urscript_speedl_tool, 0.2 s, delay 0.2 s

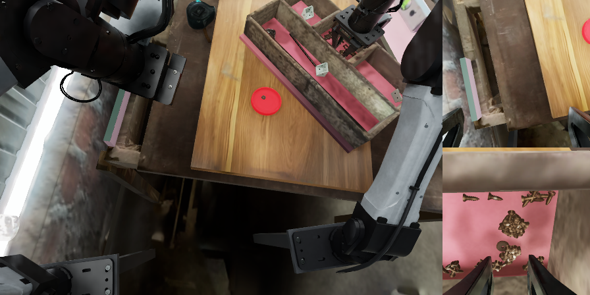R 343 530 450, -1 100 -2, 62 -1 -78, 30. L -94 358 244, 14 89 43, 94 2 -34, 90. Camera 598, 6 95 32, 100 -6 0

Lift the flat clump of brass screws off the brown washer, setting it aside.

speedl(in_tool([-0.010, 0.003, 0.018, 0.00, 0.00, 0.00]), a=5) # right
rq_move(174) # right
speedl(in_tool([0.000, 0.000, 0.000, 0.00, 0.00, 0.00]), a=5) # left
rq_move(20) # left
